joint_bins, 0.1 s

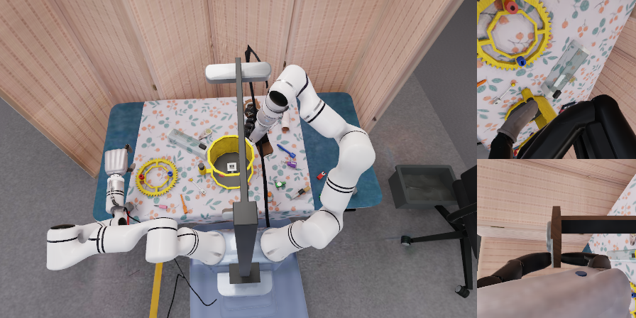R joints 122 -34 30 -61 139 98 6, 382 -38 520, 90 38 -23, -14 -24 -96, 10, tips -6 101 112, -21 110 145, -26 82 95, -39 82 75, -57 86 66. L joints 0 -52 -27 -110 76 68 20, 381 438 263, 51 -42 -75, 85 11 52, 44, tips 18 90 121, 37 133 141, 39 81 90, 54 82 79, 65 87 60. Camera -183 14 1245, 48 -2 -88, -6 -100 -2

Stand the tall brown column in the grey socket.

129 127 127 113 126 108 147 0 128 128 128 128 128 128 128 128 128 128 128 128 128 128 128 128 128 128 128 128 128 128 125 128 128 128 128 128 128 128 128 128 128 128 128 128 128 128
